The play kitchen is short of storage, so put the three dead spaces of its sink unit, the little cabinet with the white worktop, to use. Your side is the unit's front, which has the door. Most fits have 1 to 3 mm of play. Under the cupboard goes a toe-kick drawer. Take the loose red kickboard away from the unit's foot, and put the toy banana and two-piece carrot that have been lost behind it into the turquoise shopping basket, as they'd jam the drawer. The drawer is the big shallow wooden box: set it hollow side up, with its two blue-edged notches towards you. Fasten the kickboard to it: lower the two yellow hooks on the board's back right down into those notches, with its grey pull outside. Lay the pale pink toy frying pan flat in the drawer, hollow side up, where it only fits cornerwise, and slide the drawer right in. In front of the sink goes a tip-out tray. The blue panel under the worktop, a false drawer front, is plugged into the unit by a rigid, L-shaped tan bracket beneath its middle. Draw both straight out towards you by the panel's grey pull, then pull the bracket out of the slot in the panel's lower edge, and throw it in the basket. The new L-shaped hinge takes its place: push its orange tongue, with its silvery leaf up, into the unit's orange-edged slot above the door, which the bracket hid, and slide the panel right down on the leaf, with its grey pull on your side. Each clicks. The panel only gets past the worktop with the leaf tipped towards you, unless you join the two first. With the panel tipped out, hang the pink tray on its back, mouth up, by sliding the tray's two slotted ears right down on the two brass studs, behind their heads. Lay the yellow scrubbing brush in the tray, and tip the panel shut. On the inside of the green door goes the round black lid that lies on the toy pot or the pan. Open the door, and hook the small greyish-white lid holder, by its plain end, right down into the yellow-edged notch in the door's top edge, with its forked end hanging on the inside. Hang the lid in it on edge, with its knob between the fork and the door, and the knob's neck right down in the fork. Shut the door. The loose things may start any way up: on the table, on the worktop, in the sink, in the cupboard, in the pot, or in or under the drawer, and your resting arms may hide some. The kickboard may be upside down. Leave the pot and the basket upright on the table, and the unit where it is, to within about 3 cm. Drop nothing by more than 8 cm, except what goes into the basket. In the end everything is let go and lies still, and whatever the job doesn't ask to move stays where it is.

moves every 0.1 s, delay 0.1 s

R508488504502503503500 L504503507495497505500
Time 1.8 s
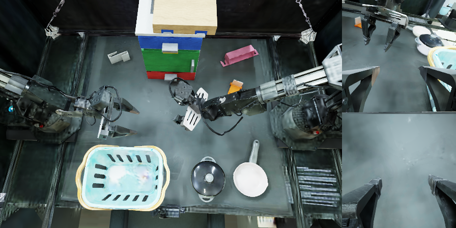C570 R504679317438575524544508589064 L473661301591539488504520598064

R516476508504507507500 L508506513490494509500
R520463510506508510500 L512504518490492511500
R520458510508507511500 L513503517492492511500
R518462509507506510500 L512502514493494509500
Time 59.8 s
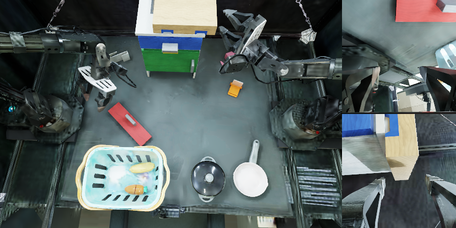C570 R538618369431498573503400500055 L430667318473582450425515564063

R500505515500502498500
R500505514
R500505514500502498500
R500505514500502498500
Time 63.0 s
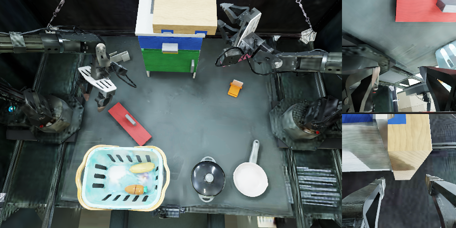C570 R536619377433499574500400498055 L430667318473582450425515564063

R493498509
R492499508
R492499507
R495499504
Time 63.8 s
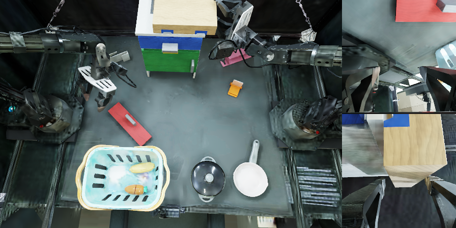C570 R532619382432499573500400498055 L430667318473582450425515564063

R496499504
R498498502
hold
hold
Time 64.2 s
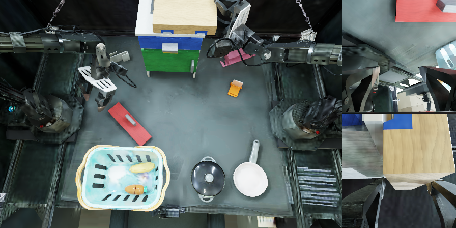C570 R531619383432499573500400498055 L430667318473582450425515564063

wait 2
R500499500500500501460
R500499500500500501460
R500500500500500500460
R500500500500500500465
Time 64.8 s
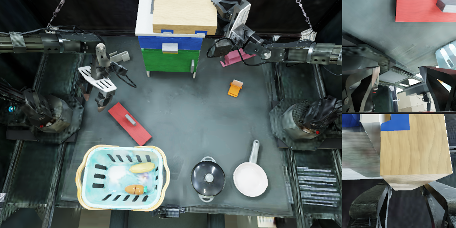C570 R531619383432499573500400499036 L430667318473582450425515564063

R501500500500500500465
R500500500500500500465
R501487500
R501475500
R501465500
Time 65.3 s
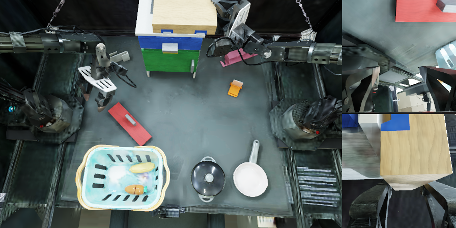C570 R530618383432500573499400499036 L430667318473582450425515564063

R502459499
R502470499
R502482498
R502490499
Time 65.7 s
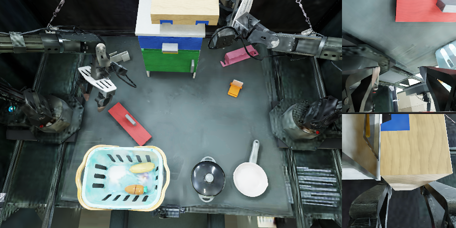C570 R530609383432500573499400499036 L430667318473582450425515564063

R502491499
R502491499
R502491499
R502491499
R502491499
R496486487499501508490 L507493498503500494500
R489481475497502516490 L515485496506499486500
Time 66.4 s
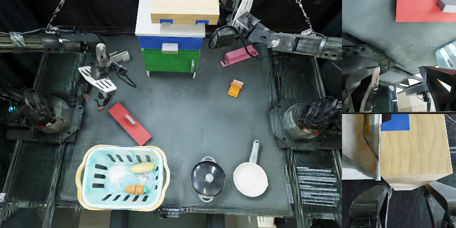C570 R531609384433500574500400500036 L430667318474583450425515564063

R481479463495501520490 L521479494508498482500
R479480459494500521490 L523477493509498481500
R485488472495500515490 L518483495507499486500
R485490473495501515490 L519483496507499485500
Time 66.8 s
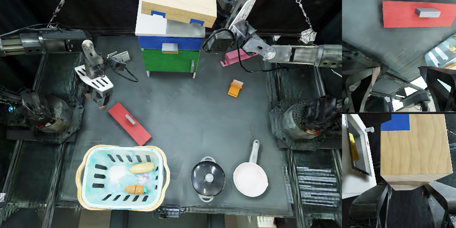C570 R525603373435490575522402505036 L436661316491590457427523564063

R483489471495501517490 L521481496508498484500
R485490473496500514490 L518483496507498486500
R484489470496500515490 L519481495507499485496
R483488469495501518490 L522479496508498483500
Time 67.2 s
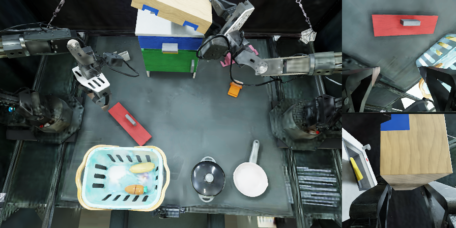C570 R521599365439482577539408510036 L441655314507593465430530565063

R485490473496500514490 L519482497507499486500
R484492469496500515490 L520481496508499485500
R483494467495501518490 L523477496509498483500
R487495473497500514490 L519482496507499486500
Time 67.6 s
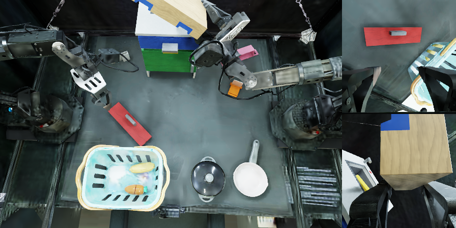C570 R516597356445476580556419514036 L447650313524593473434536566060

R486499469497499514490 L519480496507499485500
R484503468495500517490 L522478496509498483500
R482509461494500521490 L525473494510499480495
R482515459494500521490 L526473494510499480495
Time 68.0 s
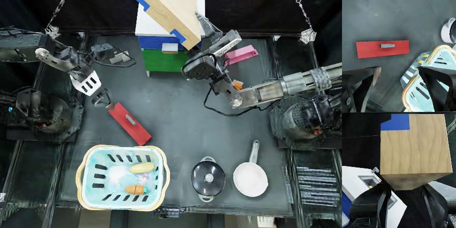C570 R510598347452470583572433518036 L453643311542589482439542567059

R488512471497500514490 L520480496507500485500
R490515474497500513490 L519481496507500486500
R490520473497501515490 L520480497508499485500
R490521472497500514490 L519480495508500486500
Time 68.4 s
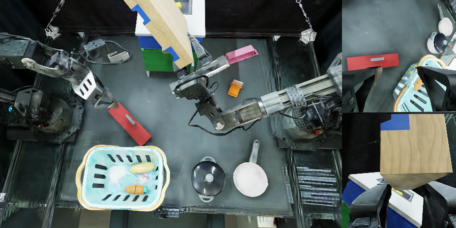C570 R506604338460466585584450520036 L459636310558581491446547570056

R489523471497500514490 L518481495508500486500
R489525471496500515490 L518480496508499485500
R490524473496500515490 L518481495508500486500
R489524471497500515490 L518482494509500485495
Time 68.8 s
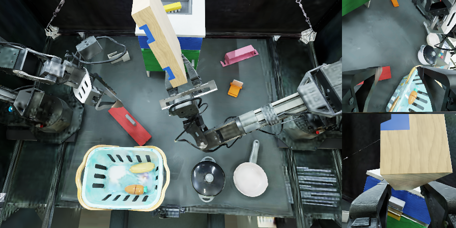C570 R501614330468464588592468520036 L464630308571571498452550572056

R488525470496500515490 L519481494510499484495
R491520474497500513490 L517483494509501487500
R491518474497499512490 L518481493510501485500
R491518475497500513490 L521478494511499482500
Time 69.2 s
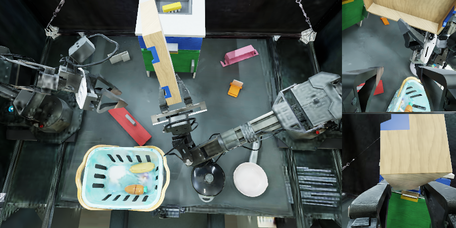C570 R497623322476463590597485520036 L470623307582557506459552575051

R494513481498499508490 L524476490513500481500
R497506487500499503490 L524475490515500480500
R499499492 L524475491515500480495
R499498493 L523475490515500481495
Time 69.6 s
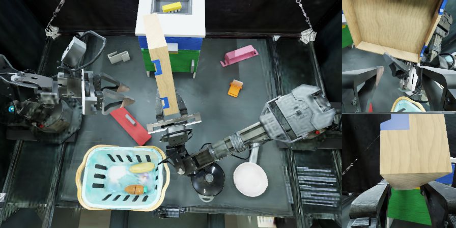C570 R495629318480464591598494519036 L477614305593535514468553578050

R499497494 L516484492512500488500
R499497494 L514486494510500489500
R500497494 L513486494509499489500
R500496494 L513487494509499490500
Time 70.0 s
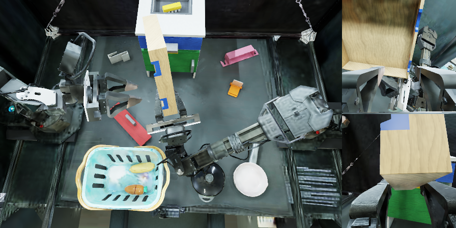C570 R495630318480464591598494519036 L482607304597516519476550583047

R500496494 L511489493508500492500
R500496494 L508493494506501495500
R500496494 L507494495505500495500
R500495494 L507493496505500494500
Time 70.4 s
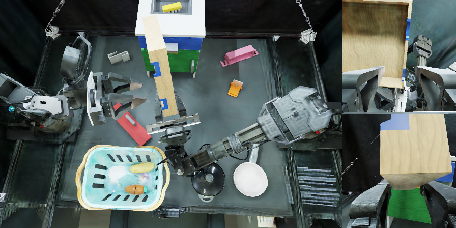C570 R495630318480464591598494519036 L485604303598507521479547586047

R500496494 L507493496505500494500
R500495494 L507494495506500494500
R500496495 L508495495506500494500
R500495494 L506496495505500496500
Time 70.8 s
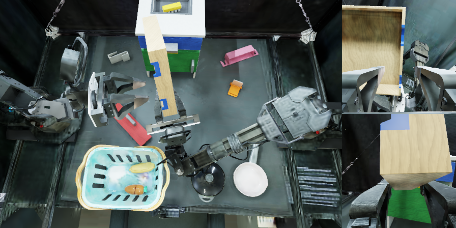C570 R495630318480464591598494519036 L487602302598499522481545587047

R500495495 L504498496504500498500
R500495495 L502499496
R500495494 L502499496
R500495495 L502500496
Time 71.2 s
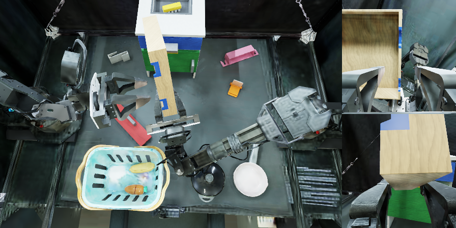C570 R495630318480464591598494519036 L488601302597496522482544588047

R500495495 L502500496
R500495495 L502499496
R501495495 L501499496
R500495495 L501499496
R500495495 L501499496
R501495495 L502499497
R500495495 L502499497
R500495495 L501500497
R500495495 L501500497
R500495495 L501499497
R500495495 L501499498
R500495496 L501499497
R501496497 L501499497
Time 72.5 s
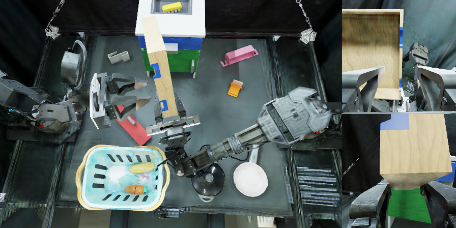C570 R494630317479463591598494520036 L488601302597496522482543588047

R501497499 L501499497
R501497500 L501499498
R501497501 L501499498
R502497501 L502500498
R502497501 L502500498
R501498501 L501499498
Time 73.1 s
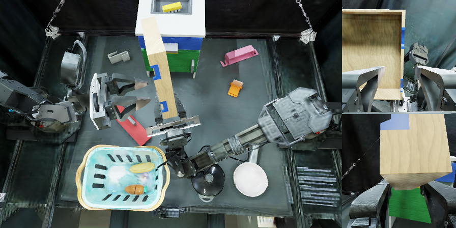C570 R494630316479463590598494521036 L488601301597495522482543589047

R501498501 L501499498
R501498501
R501498501 L508499500
R501498501 L515499502499501500500
R501498501 L514499503
L513497505
